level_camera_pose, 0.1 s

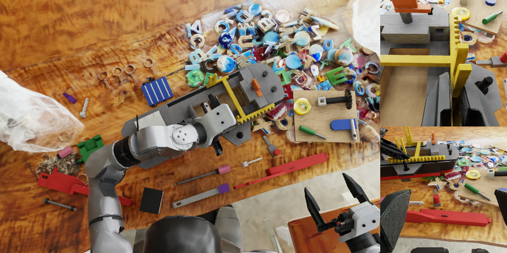R 279 694 37, -34 25 91, 94 3 34, 82. L 106 752 187, 77 52 37, 43 0 -90, 6. Camera 846, 0 97 23, 100 0 0
R570674259466525591594503534082 L526688297577552537543500410006

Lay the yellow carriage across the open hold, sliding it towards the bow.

L527686296578550538542502409000
